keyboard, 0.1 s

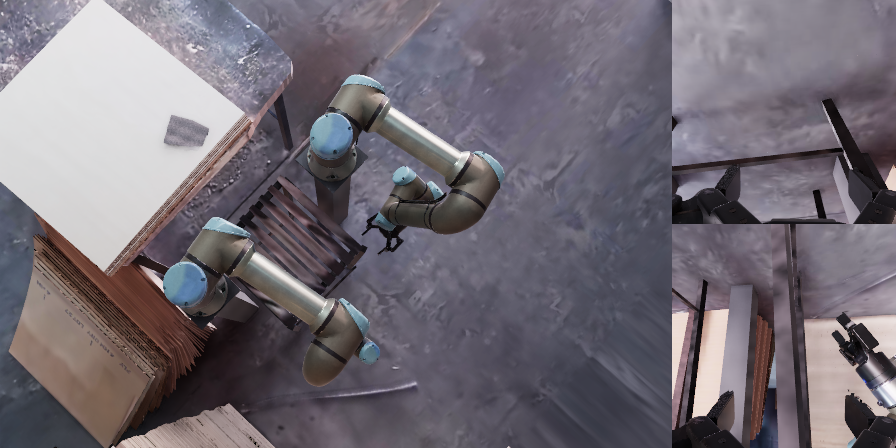R 127 2213 366, -72 39 -57, 62 1 -78, 88. L -16 2402 80, -43 84 34, -71 -8 -70, 88. Camera 1797, 0 98 20, 100 0 0

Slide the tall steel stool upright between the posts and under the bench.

L> f29 w22 q1 l1
